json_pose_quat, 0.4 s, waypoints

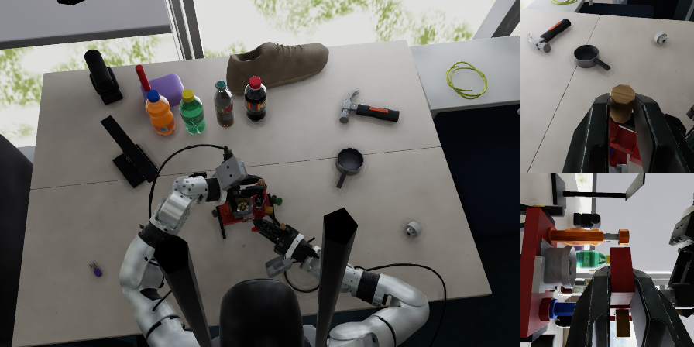R 291 0 146, 62 78 2, -4 0 100, 12. L 354 -10 220, 21 -90 -39, -97 -23 -1, 15. Camera -27 12 1047, 44 -3 -90, -8 -100 -1
{"right": {"position": [0.291, 0.000, 0.146], "rotation": [0.246, 0.219, 0.665, 0.671], "gripper": 0.012}, "left": {"position": [0.354, -0.010, 0.220], "rotation": [0.341, 0.653, -0.519, 0.434], "gripper": 0.015}}

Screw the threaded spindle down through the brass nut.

{"right": {"rotation": [0.245, 0.218, 0.664, 0.671], "gripper": 0.000}, "left": {"position": [0.354, -0.012, 0.221], "rotation": [0.341, 0.649, -0.523, 0.435], "gripper": 0.000}}
